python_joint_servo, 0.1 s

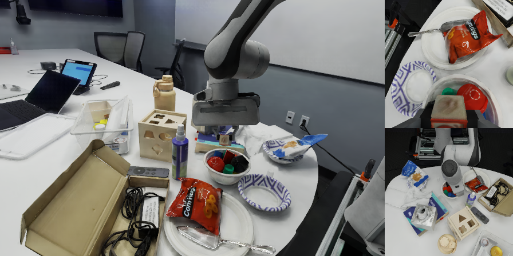R joints 18 11 -9 -142 19 133 -69, 400 92 158, -33 16 -93, 90 34 -26, 28. Camera 81 568 459, 62 -64 -44, -70 -71 6
arm.servo_j([0.321, 0.184, -0.157, -2.471, 0.329, 2.319, -1.213])
arm.gripper.move(0.028)

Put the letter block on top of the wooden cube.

arm.servo_j([0.329, 0.145, -0.170, -2.500, 0.280, 2.301, -1.160])
arm.gripper.move(0.021)
